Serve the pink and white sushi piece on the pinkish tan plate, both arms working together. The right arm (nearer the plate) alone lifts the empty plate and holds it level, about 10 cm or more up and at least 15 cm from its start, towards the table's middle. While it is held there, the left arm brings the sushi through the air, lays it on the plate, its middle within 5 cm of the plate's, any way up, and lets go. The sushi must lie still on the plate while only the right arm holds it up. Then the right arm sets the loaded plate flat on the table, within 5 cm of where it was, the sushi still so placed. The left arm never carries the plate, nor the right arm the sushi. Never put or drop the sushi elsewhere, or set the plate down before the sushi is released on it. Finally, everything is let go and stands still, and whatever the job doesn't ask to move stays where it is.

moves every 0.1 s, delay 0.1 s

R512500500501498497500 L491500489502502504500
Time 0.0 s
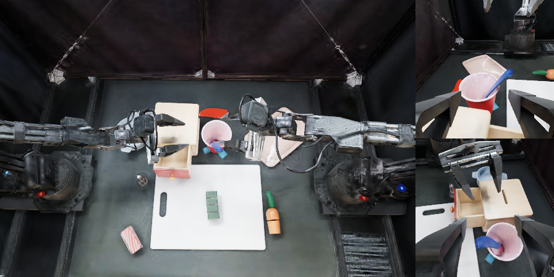C568 R507664323415549519516490598061 L485684329594528517485493599061

R523500501503497494500 L481500479504503508500
R533500503503496492494 L475498469506506510500
R536499505503496492494 L473497465506508511500
R538500505503496491500 L472498466505509511500
R525499503502498494500 L482499478503506507500
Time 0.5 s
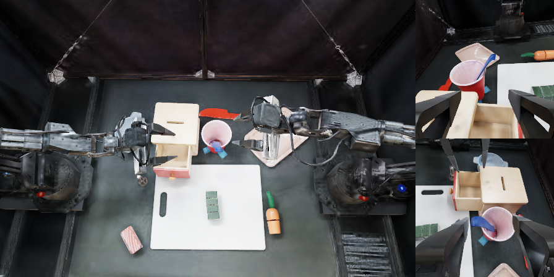C568 R518665323420557516508483598056 L476685319591540512493485599061

R526501503502498494500 L482500477503507507500
R531503503503497492500 L478501474504508509500
R536503504503497491500 L475499469504510510500
R539504504504496490493 L474501468504512510500
R541505504504495489493 L474502467504513510500
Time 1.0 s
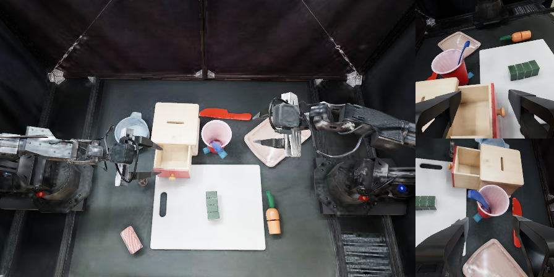C568 R532665324426565515499477597054 L467685308585552503508481598061

R536506503503496490500 L477502471503512509500
R536508503503496490500 L477504472502513509500
R538511502503495490500 L477504472502514509500
R535511503503496490500 L480502474501512508500
R534515504503497490494 L481503473501513508500
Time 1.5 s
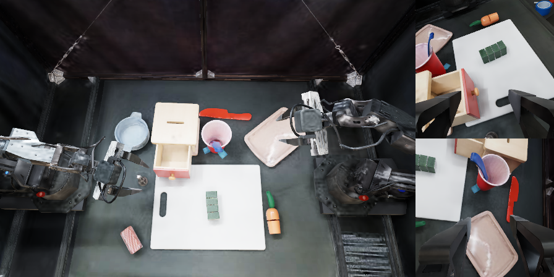C568 R548668325435575515487470594049 L456687295576564490530480593061

R534518502503495489494 L481503472502515508500
R532518503503496490500 L483501475501513507500
R530523503502496490500 L484501474501513507500
R529527503503496490500 L484502474501515507500
R526527502502496490500 L486502476501514506500
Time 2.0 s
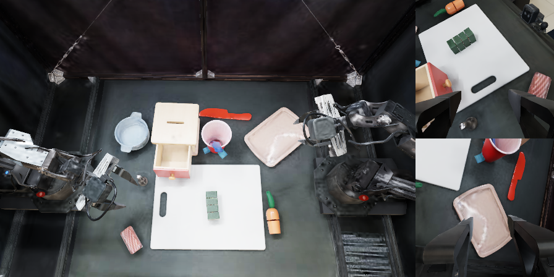C568 R562675326446582516474465590044 L446691285563574477550483585061

R523531503502496489493 L487504477500513507500
R522535503503496489493 L487507475501514507500
R519533503503496490500 L488508477501513507500
R515535503504496490500 L488513477501513508500
R513539504504496489500 L489518477501514509500
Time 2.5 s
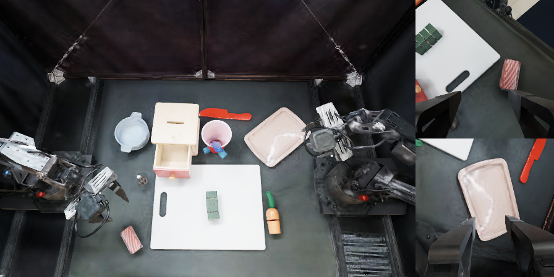C568 R572688327457589518463464586037 L439696275549581467568489572061

R510536503503495490500 L490518479501513508500
R507536501502495490493 L494525483502510510500
R506537501503495489493 L496530486502508511500
R504535501503495490500 L497532488502507511500
R504527500502495492500 L499523490501505508500
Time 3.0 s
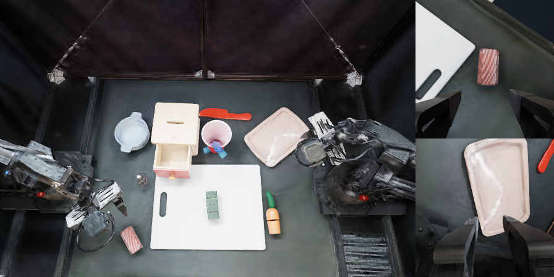C568 R575703329468592522452464580031 L434707268529588463580498560061

R503524501501497493500 L502518491501502504500
R502523501501498494500 L506514491
R501521499501498494500 L506512491
R502518499501498495500 L505510493
R502515499500498495500 L503509494
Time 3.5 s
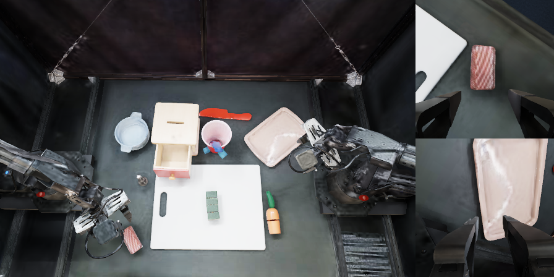C568 R576712330475594524446465577031 L435715265524590463581502558061

R502513500500498496500 L502508495
R502512500500499496500 L502507495
R501512499500499496500 L502507496
R501512499500499496500 L501508496
R501509499500499497500 L501506497
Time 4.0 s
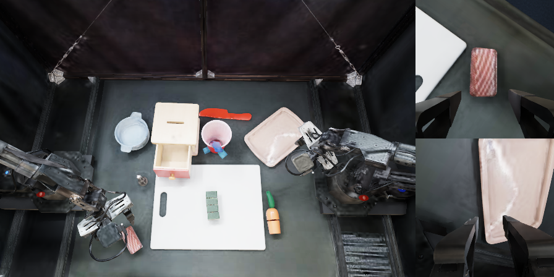C568 R576716330478594525443466575031 L436718264524590463581502558061

R503507499 L500503498
R502504499 L499501498
R502504499 L498501499
R502504499 L498501499
R502503499
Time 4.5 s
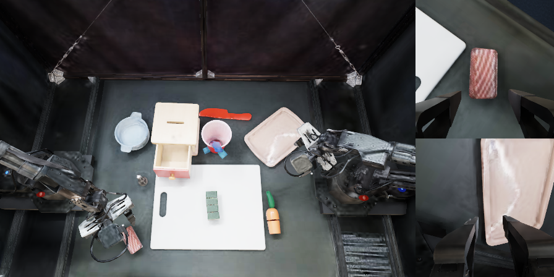C568 R576717330479594525442467574031 L437719264524590463581502558061

R502502499
R501501499
hold
hold
hold
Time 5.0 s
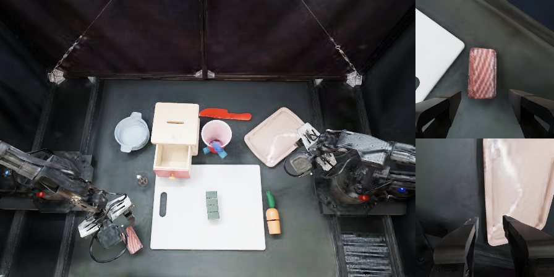C568 R576718330480595525442468575031 L436719263524590463582502558061

hold
R500503501 L502501498
R499506502 L504503497
R499508503 L505503496
R499506503 L506501496
R499506504 L507500495
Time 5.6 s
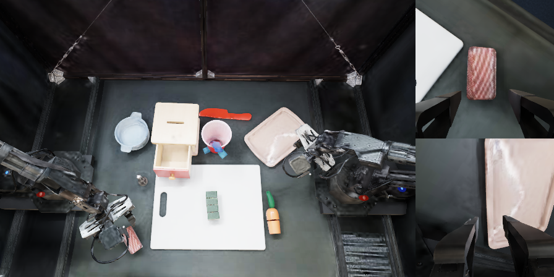C568 R576720330480595524441468574031 L436721263523590464582502558061

R499506505 L507501494
R500508504 L508501493
R501506504 L508500494
R500506504 L508500495
R500507504 L507502495
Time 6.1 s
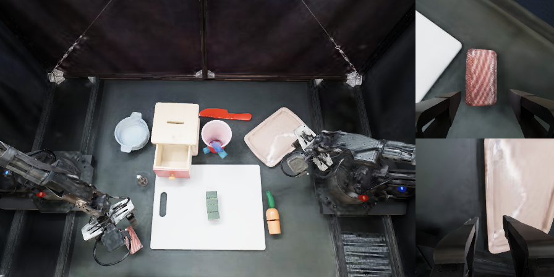C568 R575723331480595524441468575031 L437723262523590464582503558061

R499508505 L508502494
R500506504 L506501495
R499506504 L507501495
R500507504 L507502495
R500508504 L507502494
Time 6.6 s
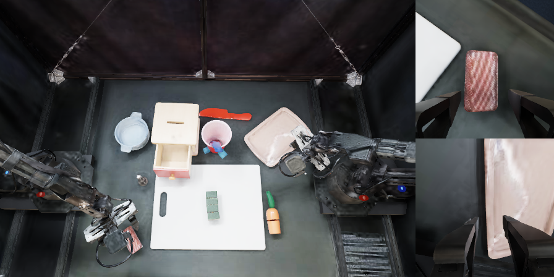C568 R574726332480595524441468574031 L438726261523590464582502557061

R500506503 L507501495
R499505504 L507501495
R500506504 L507502495
R500508504 L508502495
R500506503 L507501494
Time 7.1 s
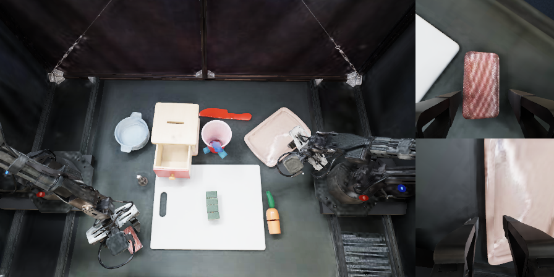C568 R574729333480595524441469574031 L439729260523590464582502557061

R501505502 L506500496
R501504502 L505499496
R501503502 L506499497
R501503502 L505499497
R502503502 L505499497
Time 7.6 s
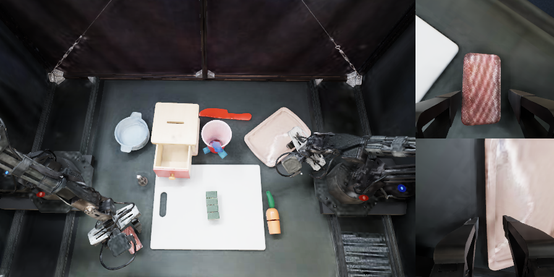C568 R573731333480595524441468574031 L439730259523590464582502558061

R500500500500500500500 L500500500500500500500
R500500500
R502501499
hold
R502501500500500500470 L501499499499500500461
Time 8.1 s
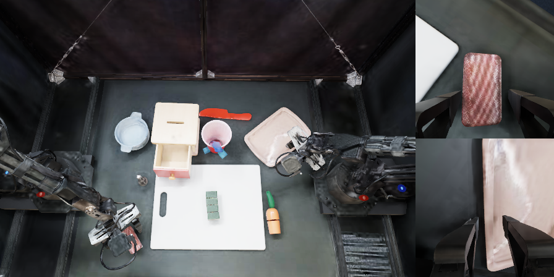C568 R573731333479595525441467574030 L439731259523590464582502557061

R502501500500500500470 L501499499500500500461
R501500501500500500483 L501499500500499500474
R500500501500500500490 L501499500500500500486
R500500500500500500490 L501499499500501499486
R500499501500500500490 L501499500500500499486
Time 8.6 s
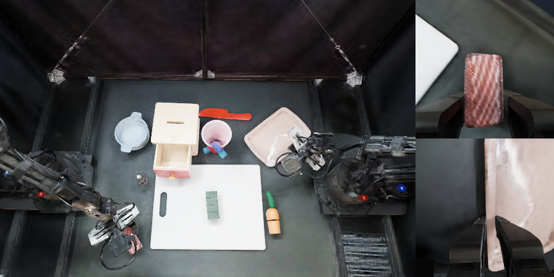C568 R573731333480595525441468574011 L439730259523590464582502558037

hold
hold
hold
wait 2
R500489500
R500479500
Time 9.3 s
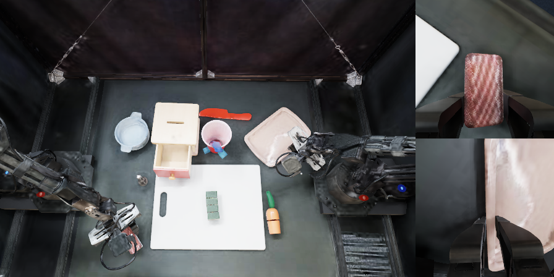C568 R574731333480595524440469574011 L440730259523590464582502558037

R498466501
R494457503
R494458503
R494457503
R494455503
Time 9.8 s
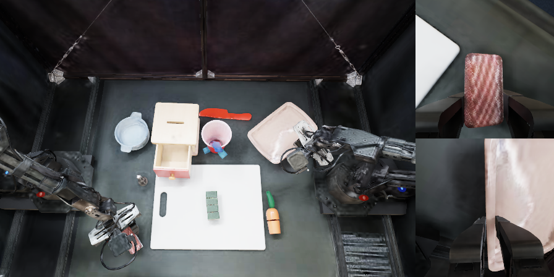C568 R575718332482595524440470574011 L440730259524590464582502558037

R495453503
R495464503
R491464501501498502490
R486461500502497502490
R483455498502496502490
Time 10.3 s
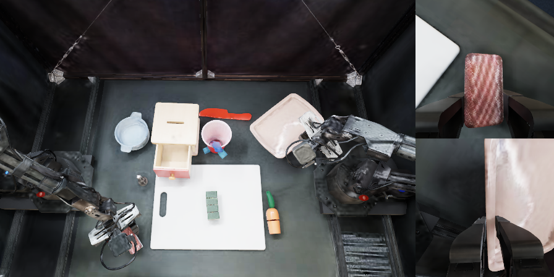C568 R574703332482595523439470574011 L440730259524590464582502558037

R485467498501496502490
R478471495501497503490
R470472493501497503490
R462470489501495502490
R471477492501496501490
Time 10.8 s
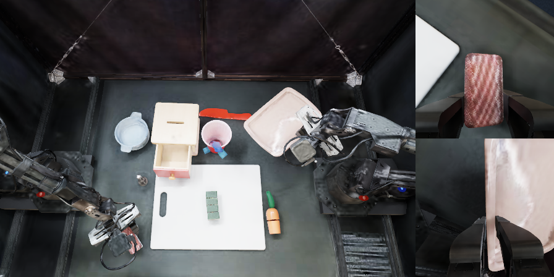C568 R567691330480595522436470571011 L440730259524590464582502558037

R469482492501497502490
R464484490501497502490
R456484487501496502490
R466486489501497502490
R466489490501497503490
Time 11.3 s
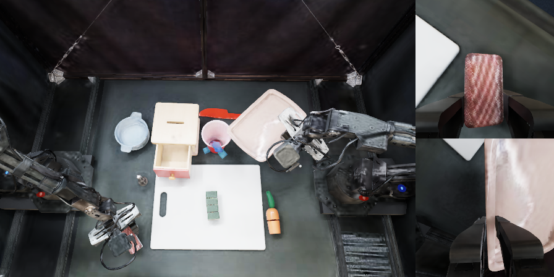C568 R554686325480596521432471568011 L440730259524590464582502558037

R461489489501497503490
R455490486501496503490
R464490488501496503490
R466491489501497504490
R464491489501497504490
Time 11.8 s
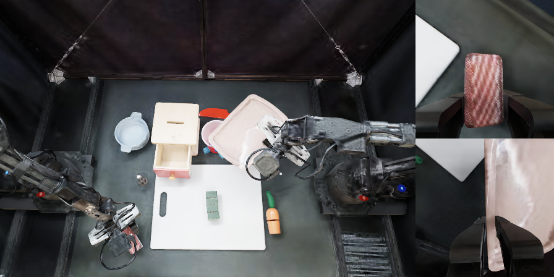C568 R541685320480596520429472565011 L440730259524590464582502558037

R467491490501497504490 L500487499
R473491490501498504490 L499474499
R483490495501499504490 L502461497500499499490
R488490497501499504490 L504456496500498498490
R492491498501499504490 L505454497500496497490
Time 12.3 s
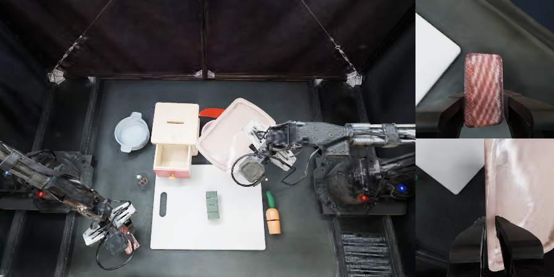C568 R533685317479596520428471563011 L438722259523591465579504561037

R493490498501500504490 L505465498501497497490
R493490498501500504490 L507465498501496497490
R493491498501500504490 L509461499500494498490
R495492498500499503490 L510454500500493498490
R497494499 L509463499500495498490
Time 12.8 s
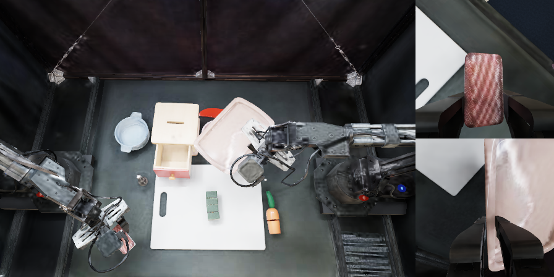C568 R531684317478595520428470562011 L439707259526591467573503568037

R498496500 L510464501500495497490
R499497500 L513461503500493498490
L516455506500491497490
L514465505500493498490
L517467509500493498490
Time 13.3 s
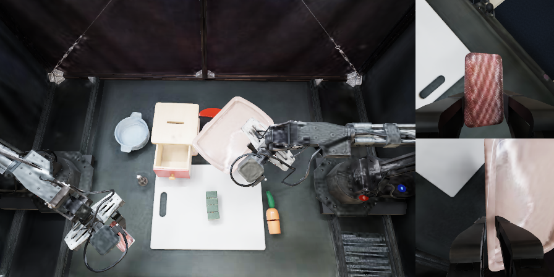C568 R531682317476595521428468562011 L441692260530591471566502575037

L521464513499492498490
L525460517499490498490
L521468513499492497490
L523472516499492498490
L527472520500491498490
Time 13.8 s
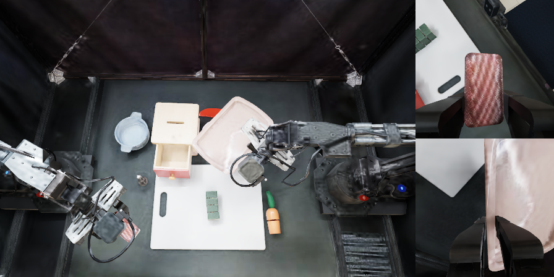C568 R531682317476595520428468562011 L447680265534590474558502581037

L532471525500489498490
L525479518500492498490
L527482521500492498490
L531484524500492498490
L536483530500490498490
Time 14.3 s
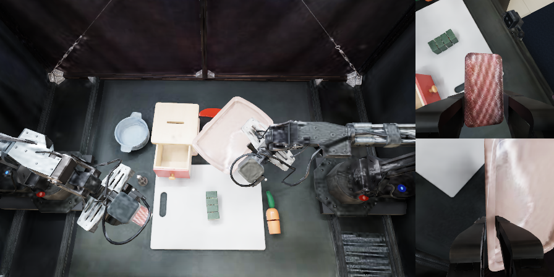C568 R531682317476595520428468562011 L456672273537590478548502588037

L529486523500492499490
L529490523500493499490
L531491526500492498490
L536491532500490498490
L529492525500492498490
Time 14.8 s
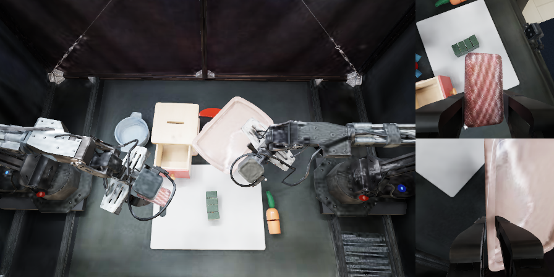C568 R531682317476595520428468562011 L467669284540590482537502593037

L529494525500492498490
L532493527500492497490
L536493532500491497490
L529494527500493498490
L529494526500492498490
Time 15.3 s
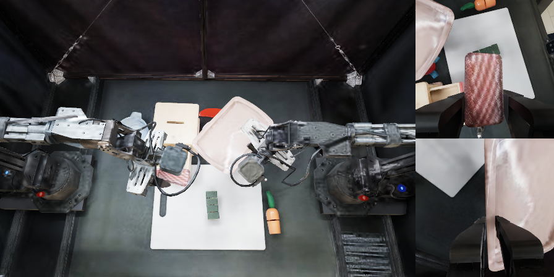C568 R531682317476595520428468562011 L478669294542590487526502597037

L532493528500492497490
L535494533500490497490
L529493528501492497490
L529494528501492498490
L531493529500491498490
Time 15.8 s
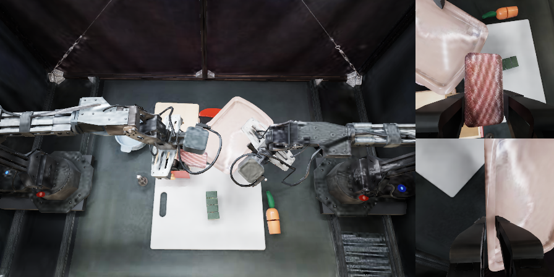C568 R531682317476595520428468562011 L489670304543590491515502599037

L534493535500489497490
L527493530501491497490
L527492530501492497490
L530492530501492497490
L531492534500490497490
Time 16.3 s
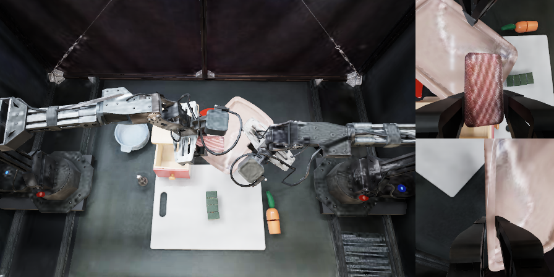C568 R531682317476595520428468562011 L501670314544590496504502600037

L525493530501492497490
L522495526501493497490
L519497521501495497490
L517499520501496498490
L514497519501496497490
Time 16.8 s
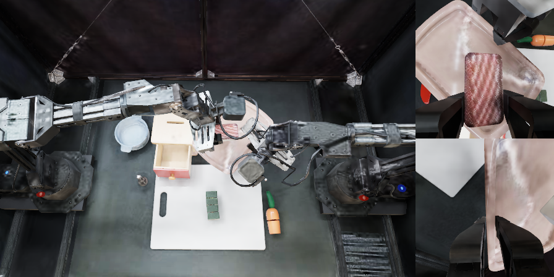C568 R531682317476595520428468562011 L510672323544590500495502600037

L512495516501497497490
L511494515501497497490
L510493514501497497490
L509492514501497497490
L509492514501497497490
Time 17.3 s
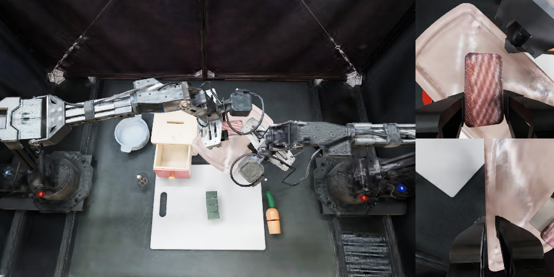C568 R531682317476595520428468562011 L513675326544590501492503600037

L509493513501497497490
L507492512501497497490
L504490510501498497490
L503488509501499496490
L504489508501499496490
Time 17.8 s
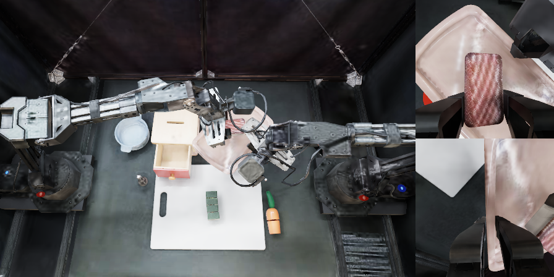C568 R531682317476595520428468562011 L515676328544590502491503600037

L503488509501499497490
L502489508501499497490
L502491507
L501493504
L501495501
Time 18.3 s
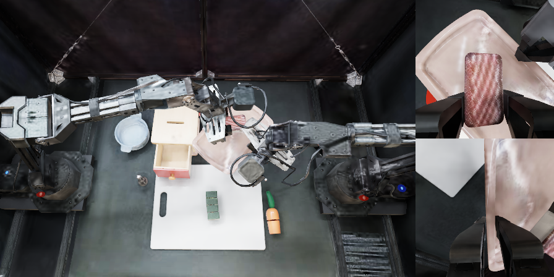C568 R531682317476595520428468562011 L515675330545589503489502599037

L501496501
L500496500
L500496500
L500497500
L500498500
L500497499
L500498500
L500498499
hold
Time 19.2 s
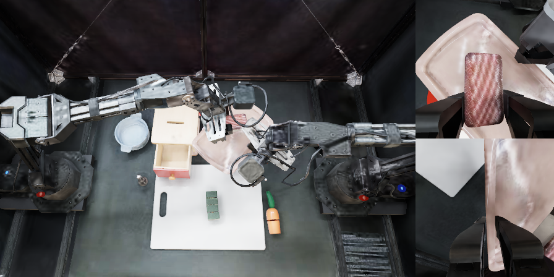C568 R531682317476595520428468562011 L516674330546589503490502599037

hold
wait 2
L500505499
L499512500
L499515500
L498519500
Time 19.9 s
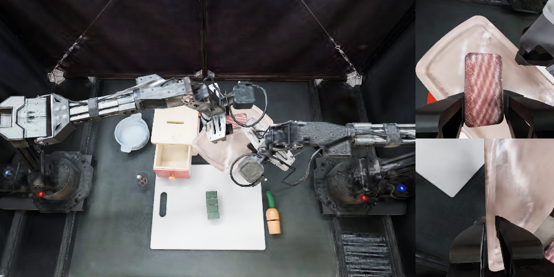C568 R531682317476595520428468562011 L516674330547588503489502599037

L497518500
L497517499
L497512499
L498511498
L497509499500500502526
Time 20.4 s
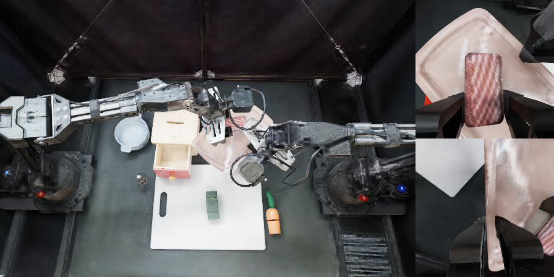C568 R531682317476595520428468562011 L516678330548588503489502599037

L497507499500500502526
L497506499500500502519
L497507498
L498507498
L498506498
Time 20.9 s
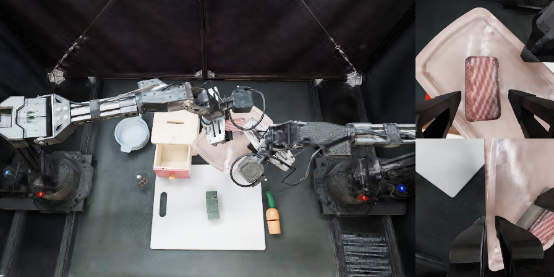C568 R531682317476595520428469562011 L516679331547588504489502599061

L499505498
L495495498
L490486498
L480468497
L472455495
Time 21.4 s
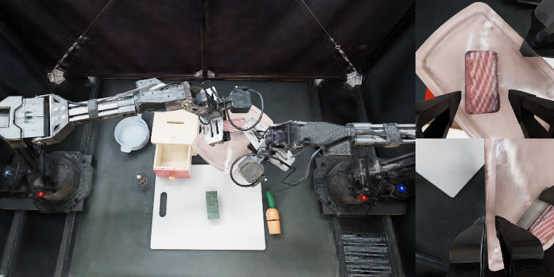C568 R531682317476595520428469562011 L514677330545589503489502599061

L462452494
L456457494
L452463493
L450466494
L467480497
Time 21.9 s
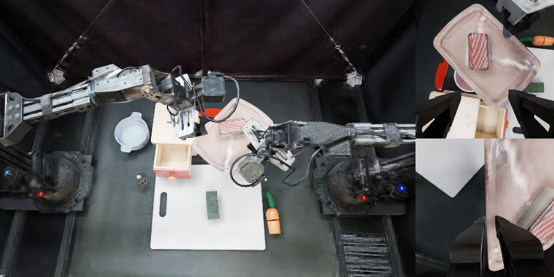C568 R531682317476595520428469562011 L496657326547588503490501600061

L486493500
L497503502
L500505502
L501505503
L501504503
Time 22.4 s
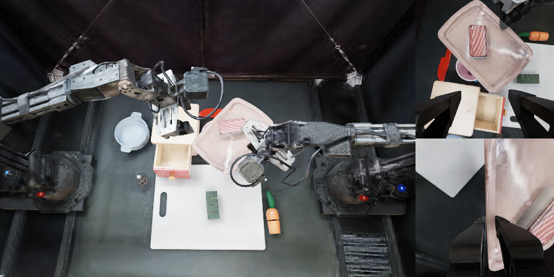C568 R531682317476595520428469562011 L490653325547588503490501600061

L501504503
L501503502
L501503500
L502503500
L501503501
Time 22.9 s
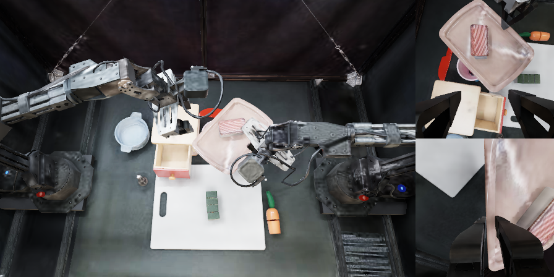C568 R531682317476595520428469562011 L490653326547588504490501599061

L501502500
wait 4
R506500503500501500490
R513500505
R525501509500503500490
R534501513500504500490
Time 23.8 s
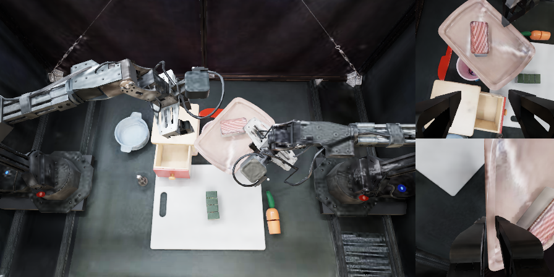C568 R533682317475595520428468562011 L490654326546589503489502599061

R540502516500505499490
R542504516500505499490
R541505515500505499490
R541508514499504499490
R542511514499504499490
